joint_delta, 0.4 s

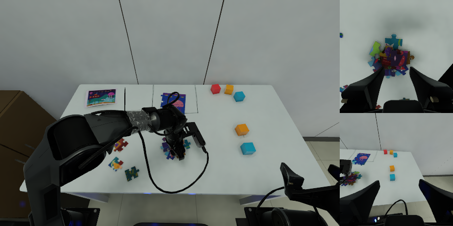R joints -4 -3 -28 -5 63 -2, 106 -334 251, 84 -15 -51, -10 -99 13, 100. L joints -50 122 -85 1 57 20, 259 -13 40, -2 0 -100, -95 -31 2, 63. Camera 9 0 617, 60 1 -80, 0 -100 -1

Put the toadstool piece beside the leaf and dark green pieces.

L490530437500534506501
